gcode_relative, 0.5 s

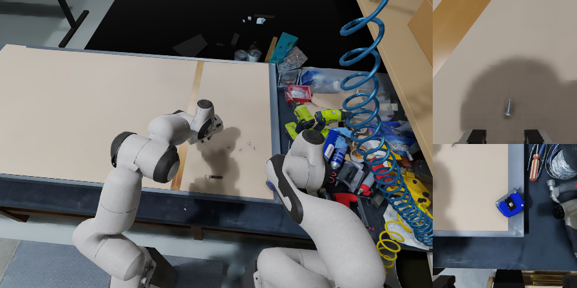R 330 -301 264, -1 2 -100, 0 -100 -2, 78. L 622 67 52, 0 1 -100, 58 -81 -1, 29. Camera -127 -40 1154, 55 3 -83, 9 -100 2

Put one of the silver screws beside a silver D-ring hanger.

T2 G91 G1 X-0.2 Y-0.1 Z0.1 A0.0 B-0.1 C0.0 S30.0
